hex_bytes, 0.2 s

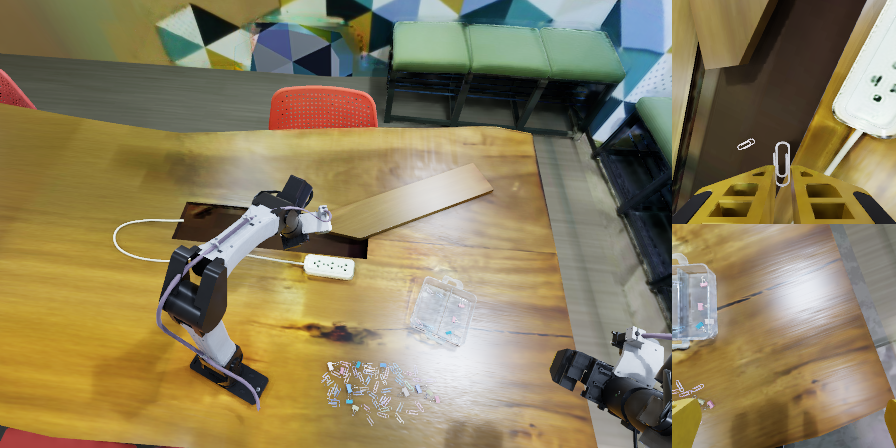R 446 657 86, 20 89 41, 89 1 -45, 94. L -104 857 484, 11 95 29, 25 25 -93, 6. Camera 968, 0 86 52, 100 0 0

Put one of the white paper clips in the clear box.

8008008008008008000008A88828047F180F839FFF
